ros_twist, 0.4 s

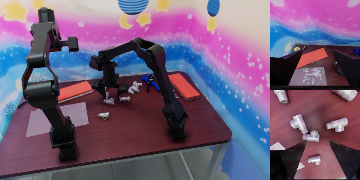R 278 18 47, -1 -2 -100, -44 -90 2, 68. L 352 234 300, 78 0 -62, 0 -100 0, 86. Camera -549 80 676, 80 -18 -58, -22 -98 0

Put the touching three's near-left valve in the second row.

right_twist: {linear: {x: 0.178, y: -0.239, z: 0.006}, angular: {x: 0.00, y: 0.00, z: -0.82}}
right_gripper: {position: 0.069}
left_twist: {linear: {x: 0.000, y: 0.000, z: 0.000}, angular: {x: 0.00, y: 0.00, z: 0.00}}
left_gripper: {position: 0.086}
